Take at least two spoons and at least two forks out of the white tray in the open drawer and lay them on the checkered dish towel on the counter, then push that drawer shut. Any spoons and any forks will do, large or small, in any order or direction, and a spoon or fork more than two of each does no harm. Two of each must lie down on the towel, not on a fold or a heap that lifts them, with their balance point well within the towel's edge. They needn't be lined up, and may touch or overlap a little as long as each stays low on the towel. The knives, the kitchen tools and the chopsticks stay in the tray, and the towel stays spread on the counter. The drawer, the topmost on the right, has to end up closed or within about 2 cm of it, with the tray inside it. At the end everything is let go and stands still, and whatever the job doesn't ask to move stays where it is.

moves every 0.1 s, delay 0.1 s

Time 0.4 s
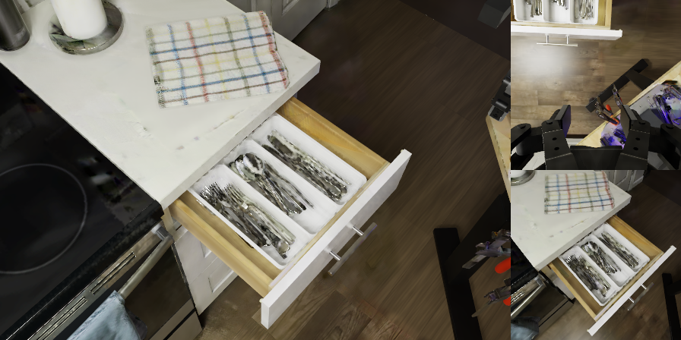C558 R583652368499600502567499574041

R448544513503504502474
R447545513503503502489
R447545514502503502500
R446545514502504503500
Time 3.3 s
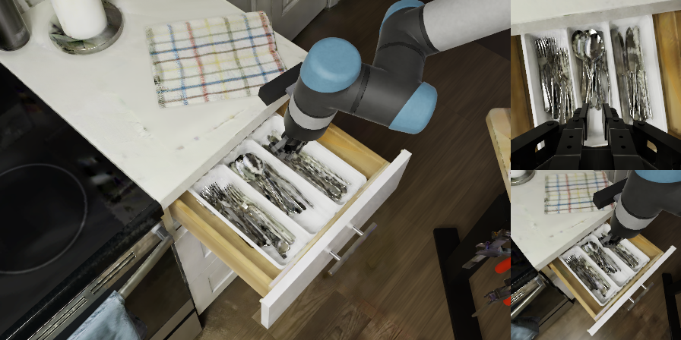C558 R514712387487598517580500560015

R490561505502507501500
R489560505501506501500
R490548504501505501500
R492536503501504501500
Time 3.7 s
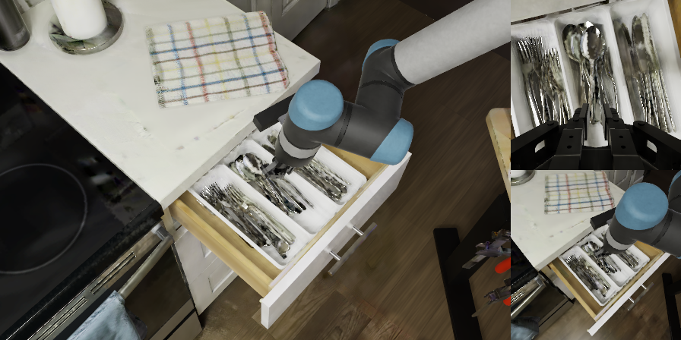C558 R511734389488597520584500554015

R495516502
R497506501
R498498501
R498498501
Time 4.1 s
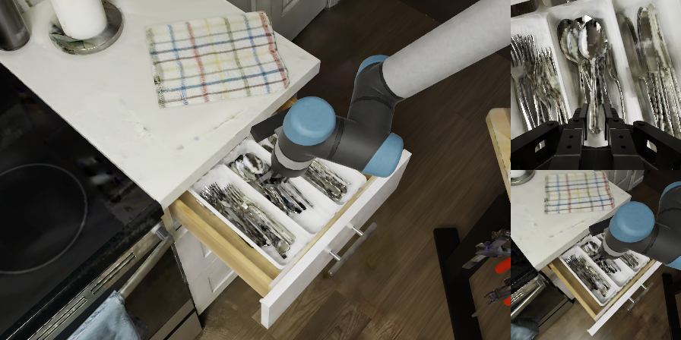C558 R510738389487597521585500552015

R498498501
R498498501
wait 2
R496507505
R492515509
R489524514
R489527515
R492526512
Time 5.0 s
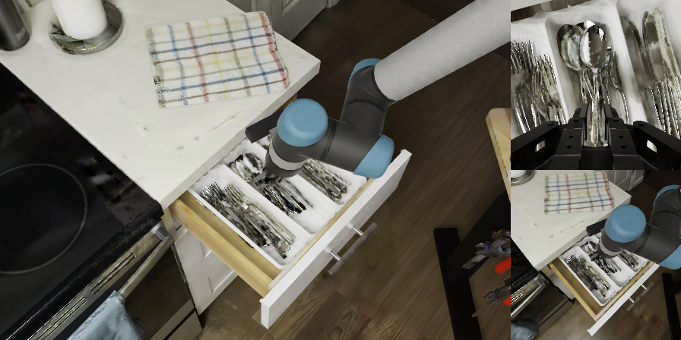C558 R507745393487597521585500552015

R495523507
R498518503
R499515502
R500511501
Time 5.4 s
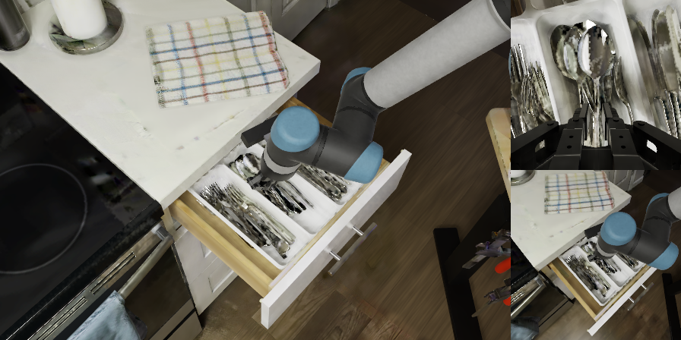C558 R506752395487597521585500552015

R500509501
R500505501
R500503501
hold
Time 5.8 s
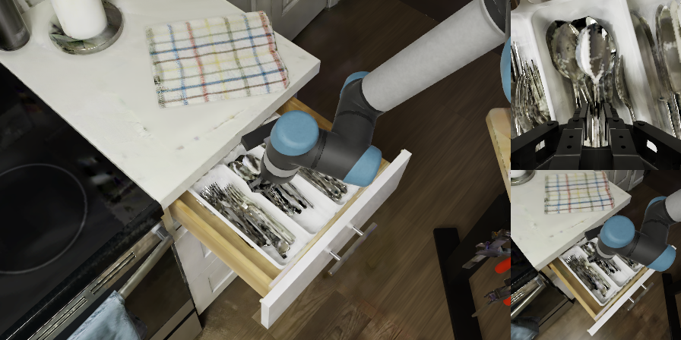C558 R505754395487597521585500552015

hold
hold
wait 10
R500500500500500500485
R500500500500500500485
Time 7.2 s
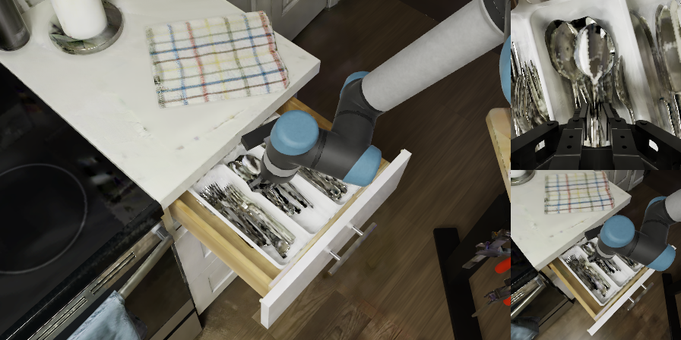C558 R505754395487597521585500552013

R500500500500500500487
R501500500500500500494
R501500500500500500493
R501500500500500500493
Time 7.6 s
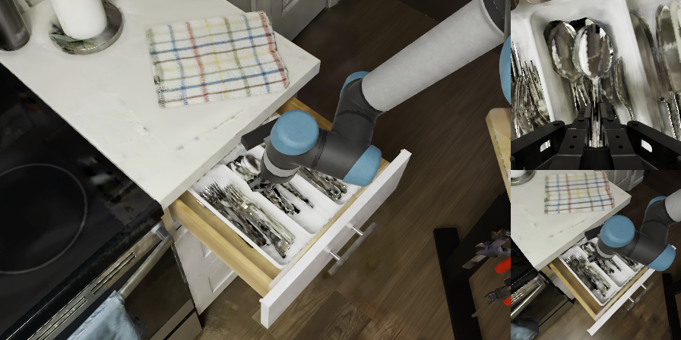C558 R505754395487597521585500552007

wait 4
R502491499
R503482498
R510473490
R517469484
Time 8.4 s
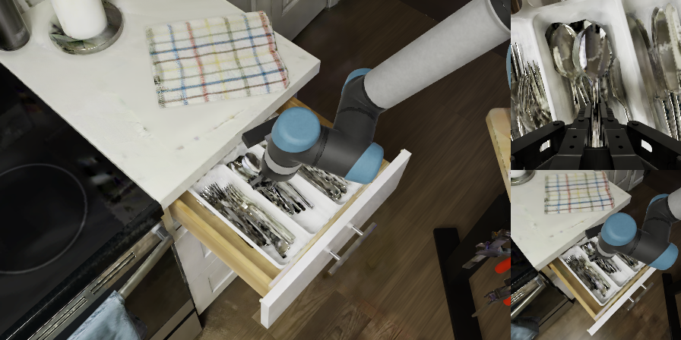C558 R507750394487597521585500552007

R520470480
R518472482
R510482489
R504490495
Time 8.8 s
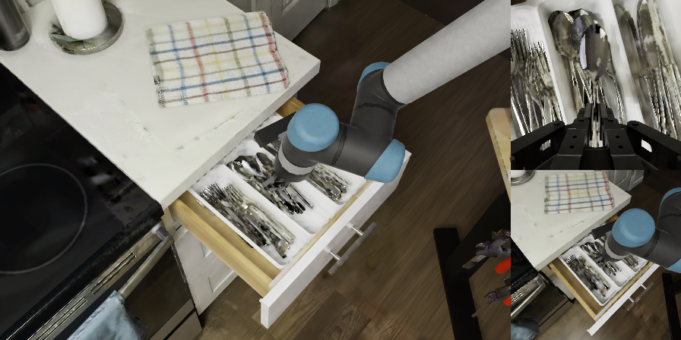C558 R512742388487597520585500552007

R500496499
R500496499
R500497500
R500497500
R500497500
R500498499
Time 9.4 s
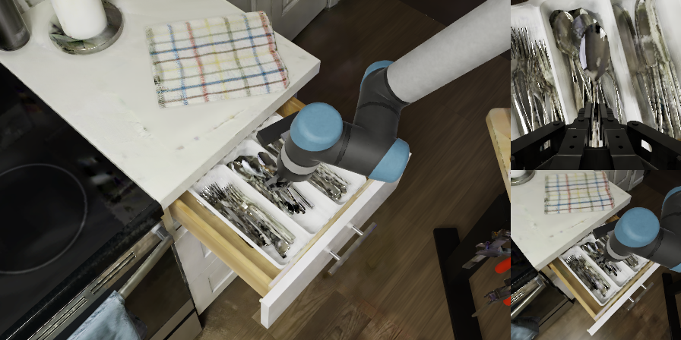C558 R513740388487597521585500552007

hold
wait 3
R501487501
R502475502
R503452504
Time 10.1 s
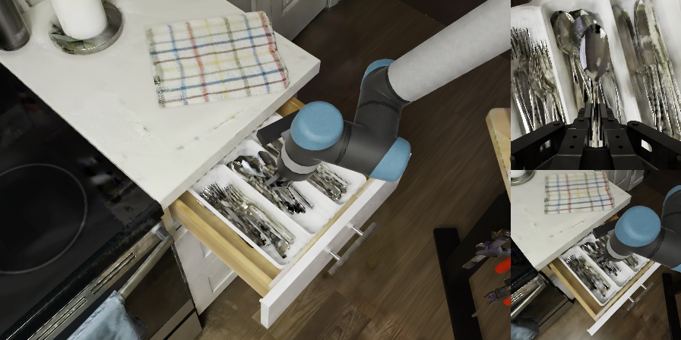C558 R513736388487597521585500552007

R504439505
R502429513
R500431519
R492450541499502500493
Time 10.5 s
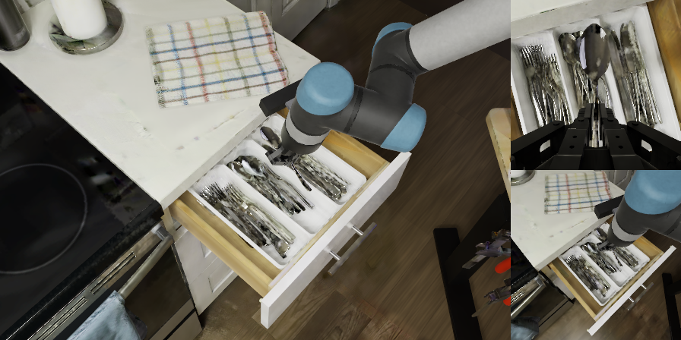C558 R514713392488597521585500552007

R486468558499504499493
R480488572498505499493
R479496572498505499493
R479502573498505499493
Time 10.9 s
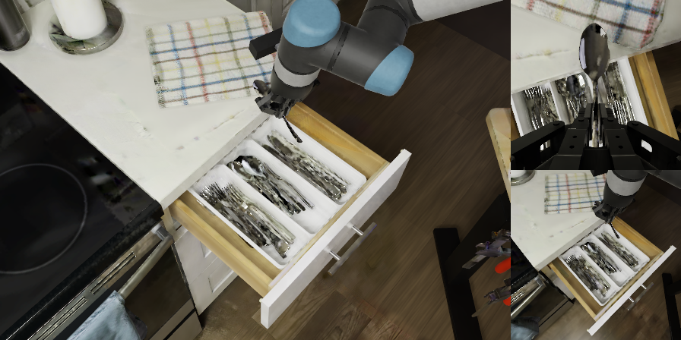C558 R509704414489597520588500547007

R480503573499505499493
R480503573499505499493
R480504572498505499493
R481506566498505499493
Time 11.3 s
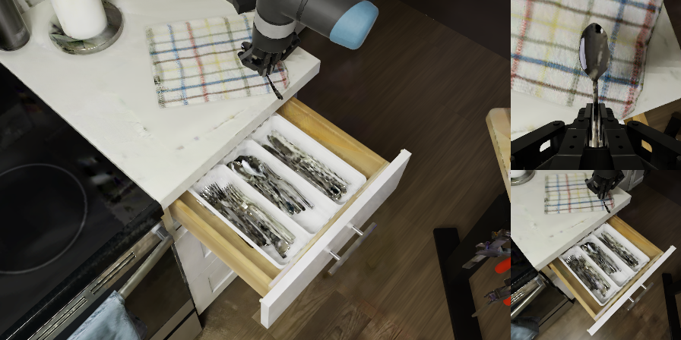C558 R502704441492598519591500542007

R483508559498504499493
R489519540
R493528527
R498529511
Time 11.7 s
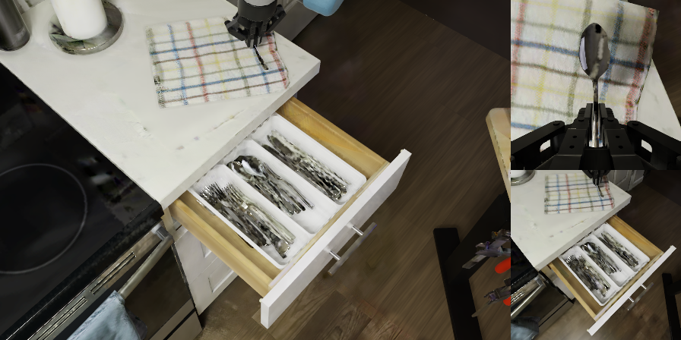C558 R497709457493598518592499538007

R498522506
R499512502
R499508502
R500504501
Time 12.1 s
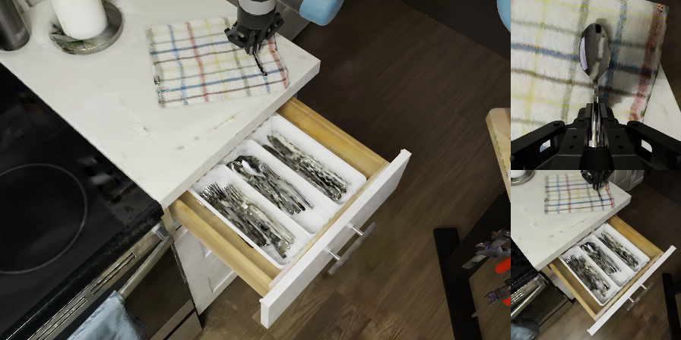C558 R497713458493598518592499538007

R500504501
R500504501
R499502501
hold
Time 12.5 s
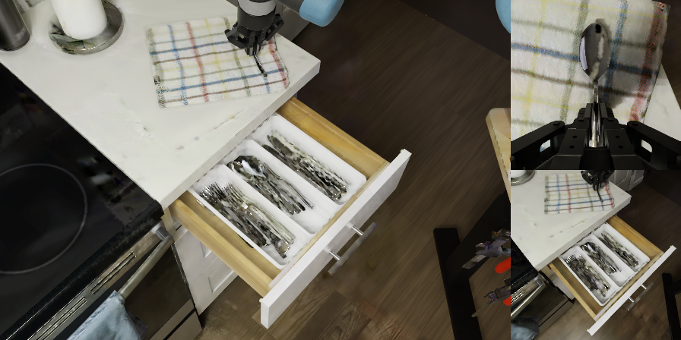C558 R497714459493598518592499538007

hold
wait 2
R500500500500500500514
R500500500500500500509
R500500500500500500509
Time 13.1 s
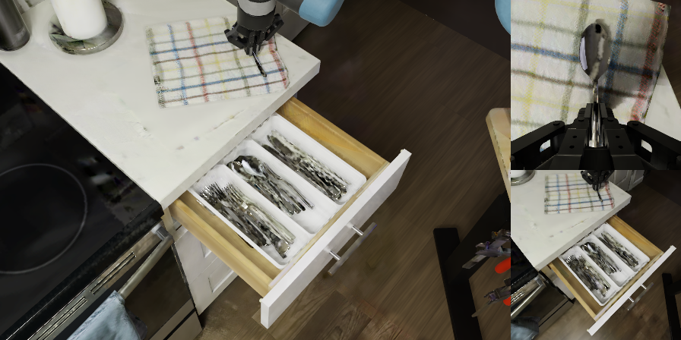C558 R497714459493598518592500538017

hold
hold
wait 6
R501489498
R501478497
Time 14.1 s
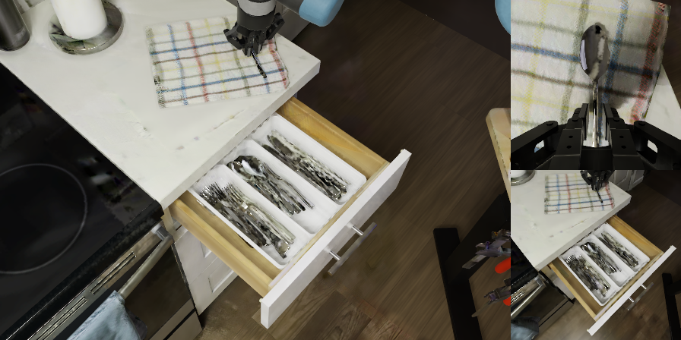C558 R497714459493598518592500538016

R505472477501497501500
R508474457501495501500
R512483438502492502500
R513490434502491502500
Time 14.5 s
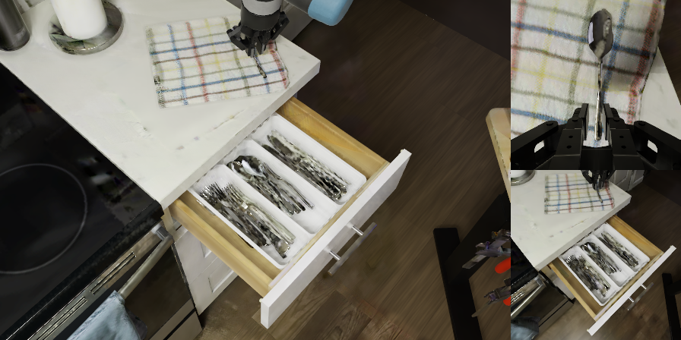C558 R500706446491598518590500543016

R514495430503491502500
R514495430503491502500
R514496430503491502500
R514496431503491502500
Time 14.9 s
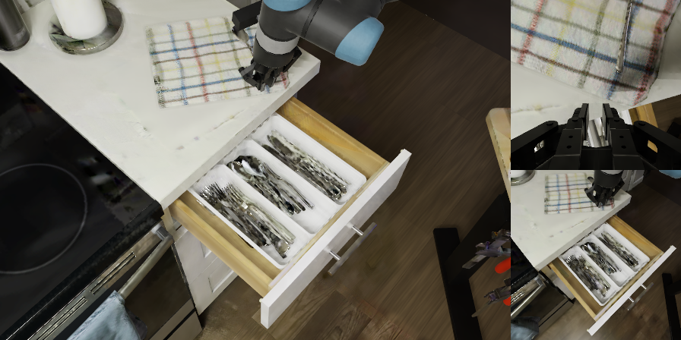C558 R505706421487597520585500553016

R514504432503490502500
R514512434503489502500
R512533448502492501500
R509547461501497501500
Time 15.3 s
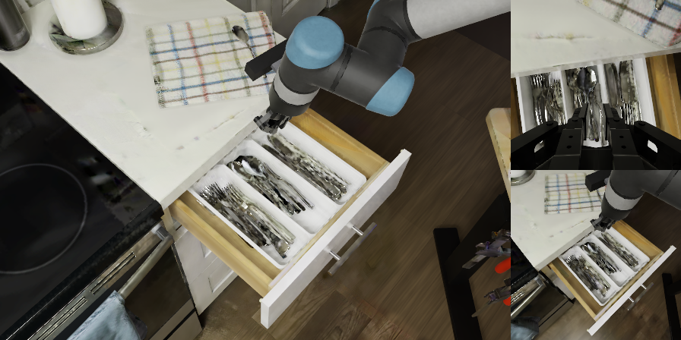C558 R509711397483596521577500564016

R506560480
R504562489
R503552497
R502540497
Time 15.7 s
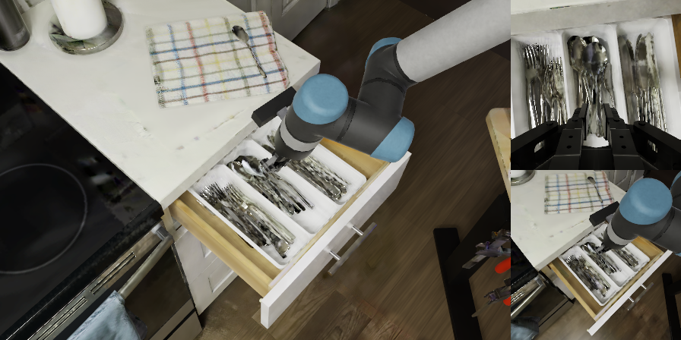C558 R510733392482596521577501563016

R502520498
R502508498
R501500499
hold
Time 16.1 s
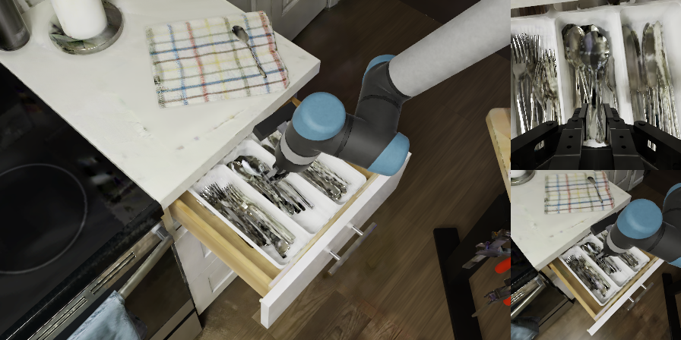C558 R511738392482596521577500563016

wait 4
R496507504
R491515508
R487524512
R487527513
R490527510
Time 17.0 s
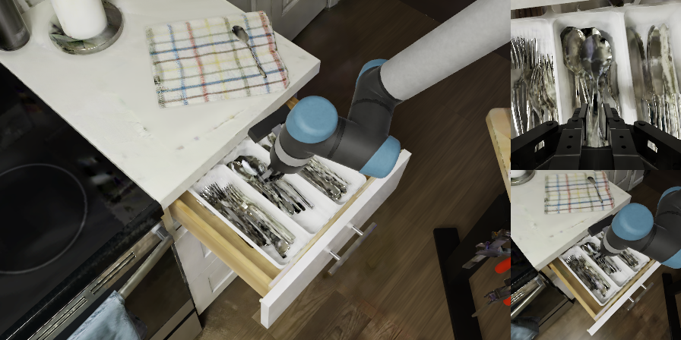C558 R507745395482596521577500563016

R494524507
R497519503
R499515502
R499511501
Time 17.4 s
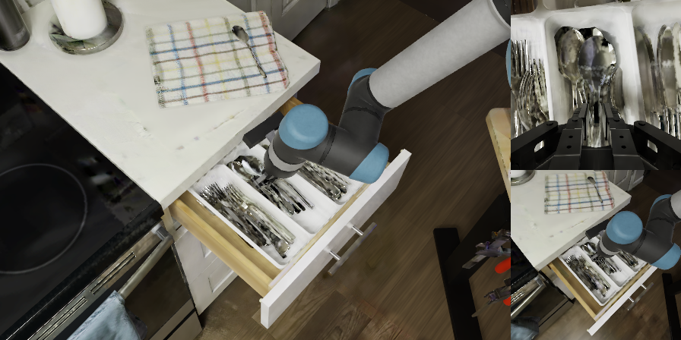C558 R506752397482596521577500563016

R500509501
R500506501
R500504501
R500503501
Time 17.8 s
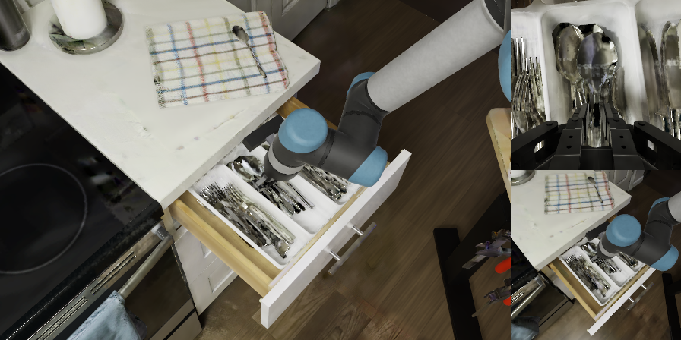C558 R505754397482596521577500563016

R500503501
R500502501
R500502501
hold
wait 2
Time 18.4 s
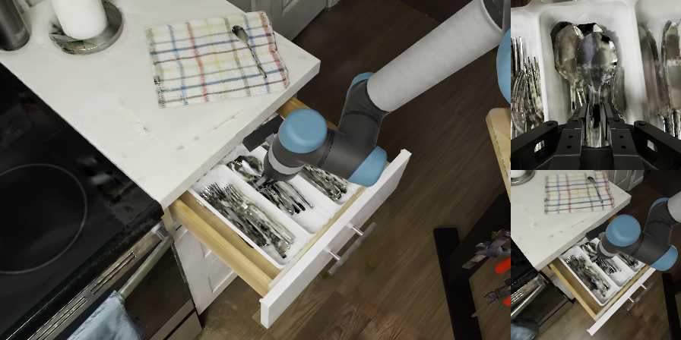C558 R505754397482596521577500563016

hold
hold
R500500500500500500484
R500500500500500500484
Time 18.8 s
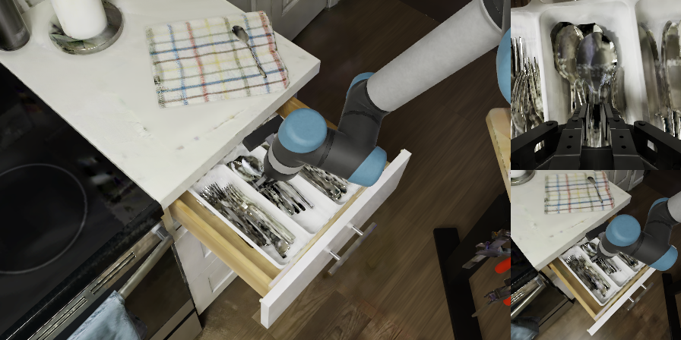C558 R505754397482596521577500563014

R500500500500500500486
R500500500500500500492
R500500500500500500492
R500500500500500500492
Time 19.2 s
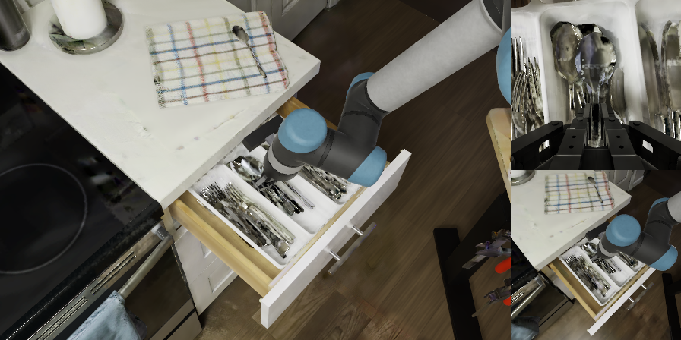C558 R505754397482596521577500563008

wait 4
R501491499
R502482498
R510472490
R517468484
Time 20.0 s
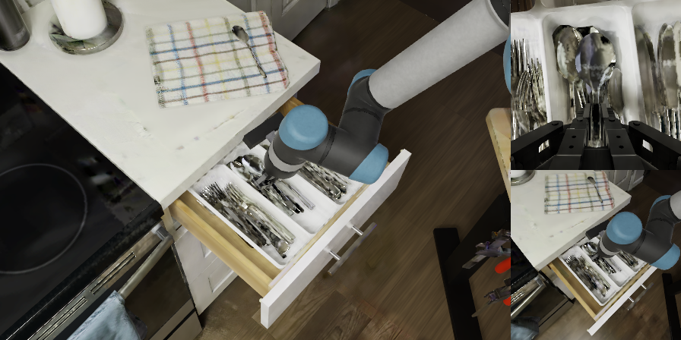C558 R506750396482596521577500563008

R520468480
R518471482
R511483488
R505491495
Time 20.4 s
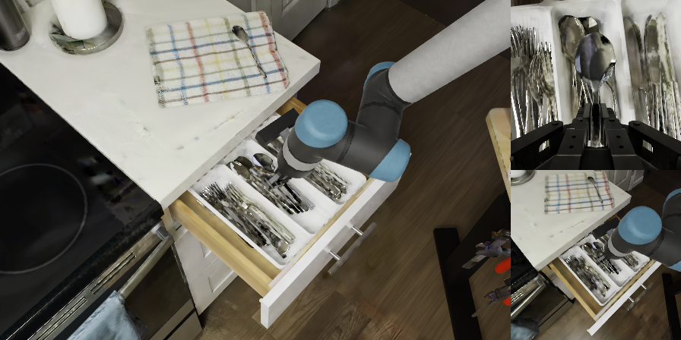C558 R513740390482596521577500563008

R501497499
R501497499
R501497499
R500497499
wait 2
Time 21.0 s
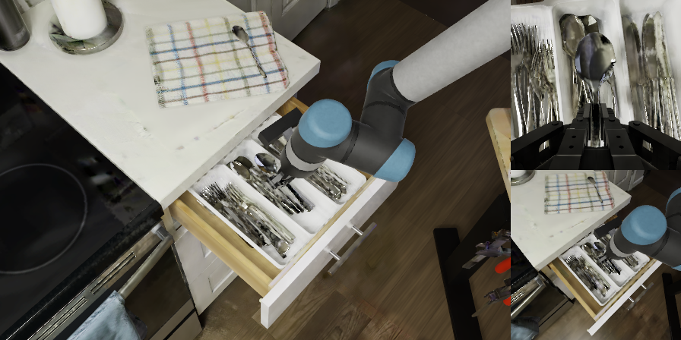C558 R513740390482596521577500563008

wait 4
R501487501
R501475501
R502452502
R503439503
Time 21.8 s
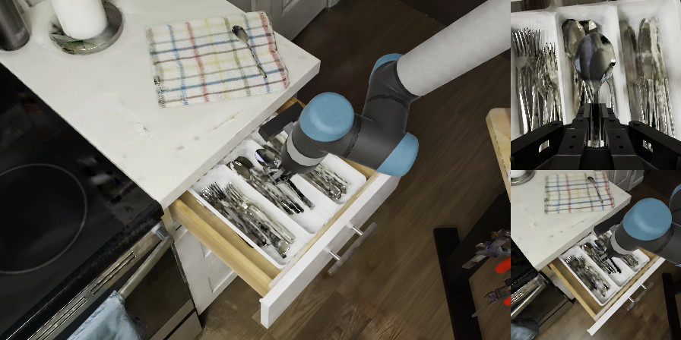C558 R513732390482596521577500563008

R500429512
R495431520
R483451541500504499492
R474471556499508499492
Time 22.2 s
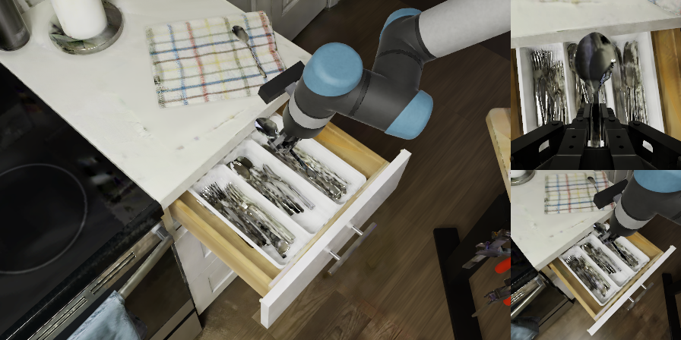C558 R512707396483596521578500563008

R467491568498510499492
R466498569498510500492
R466503569498509499492
R467504569499509499492
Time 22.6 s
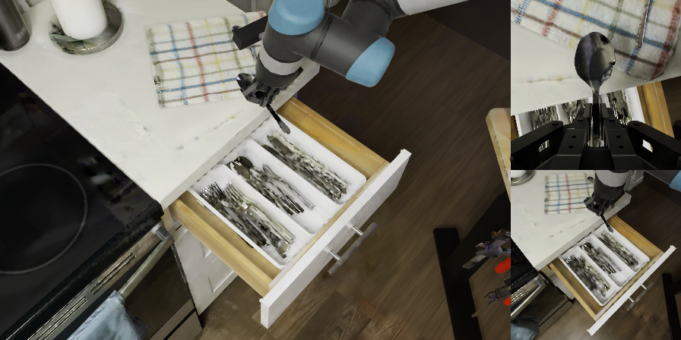C558 R500704421486597522585500552008

R467504569498509499492
R467504569498509499492
R470506562498509499492
R473509556499509499492
